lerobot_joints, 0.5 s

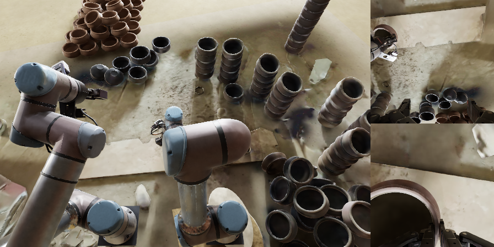R joints 102 -71 129 -148 -80 0, 398 41 118, -3 17 -98, -22 96 17, 9. L joints 71 -127 112 -104 -81 -15, 375 286 578, 52 -2 -86, 1 100 -1, 87. Camera -131 -41 1221, 52 -2 -85, -1 -100 2
{"right_j1.pos": 102.2, "right_j2.pos": -70.6, "right_j3.pos": 129.1, "right_j4.pos": -148.2, "right_j5.pos": -79.7, "right_j6.pos": 0.2, "right_grip.pos": 10, "left_j1.pos": 71.1, "left_j2.pos": -127.4, "left_j3.pos": 111.5, "left_j4.pos": -103.6, "left_j5.pos": -81.2, "left_j6.pos": -15.4, "left_grip.pos": 100}

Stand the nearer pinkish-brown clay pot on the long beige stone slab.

{"right_j1.pos": 102.0, "right_j2.pos": -66.5, "right_j3.pos": 129.7, "right_j4.pos": -152.7, "right_j5.pos": -79.6, "right_j6.pos": 0.0, "right_grip.pos": 5, "left_j1.pos": 71.1, "left_j2.pos": -127.4, "left_j3.pos": 111.5, "left_j4.pos": -103.6, "left_j5.pos": -81.2, "left_j6.pos": -15.4, "left_grip.pos": 100}
